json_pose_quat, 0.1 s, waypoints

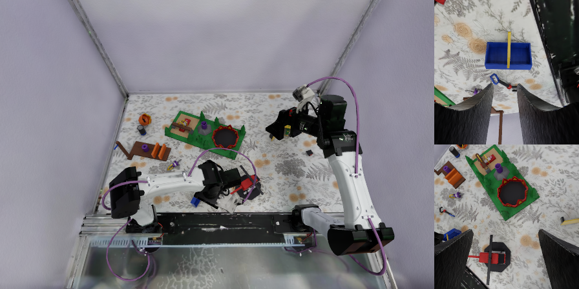R 284 -192 336, 67 62 -41, 56 -78 -26, 88. L 104 88 109, 5 6 -100, -89 45 -2, 30. Camera -170 14 965, 51 2 -86, 0 -100 -2
{"right": {"position": [0.284, -0.192, 0.336], "rotation": [0.270, -0.819, -0.188, -0.471], "gripper": 0.088}, "left": {"position": [0.104, 0.088, 0.109], "rotation": [0.036, -0.524, 0.851, 0.011], "gripper": 0.030}}

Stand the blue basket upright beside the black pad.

{"left": {"position": [0.103, 0.090, 0.105], "rotation": [0.041, -0.515, 0.856, 0.018]}}
